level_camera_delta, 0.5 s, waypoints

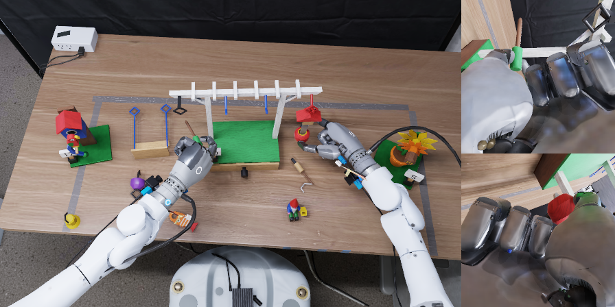R 205 1012 543, -82 54 20, -24 0 -97, 40, tips -49 -141 236, -47 -191 237, -20 -146 137, 1 -146 132, 19 -154 122. L -88 972 502, -16 43 89, 78 -50 38, 12, tips -30 159 228, -31 180 231, -8 146 136, 12 148 130, 31 153 121. Camera 1133, 0 90 43, 100 0 0

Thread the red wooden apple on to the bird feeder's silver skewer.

R501454499500500500460i500500500 L500500500500500500488t500499500i500500500m500500500r500500500
